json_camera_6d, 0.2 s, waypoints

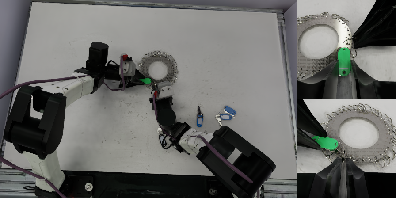R 29 -44 769, -25 -87 42, 97 -24 6, 6. L -25 -76 763, 97 10 24, -4 97 -24, 21. Camera 767, 1 -22 -97
{"right": {"position": [0.029, -0.044, 0.769], "rotation": [-0.048, -0.423, -0.905, 0.968, -0.243, 0.063], "gripper": 0.006}, "left": {"position": [-0.025, -0.076, 0.763], "rotation": [0.257, -0.225, -0.940, -0.044, 0.969, -0.244], "gripper": 0.021}}

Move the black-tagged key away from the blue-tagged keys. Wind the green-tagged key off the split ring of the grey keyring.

{"right": {"position": [0.029, -0.045, 0.769], "rotation": [-0.048, -0.425, -0.904, 0.971, -0.231, 0.057], "gripper": 0.000}, "left": {"position": [-0.027, -0.077, 0.764], "rotation": [0.260, -0.229, -0.938, -0.034, 0.969, -0.246], "gripper": 0.000}}
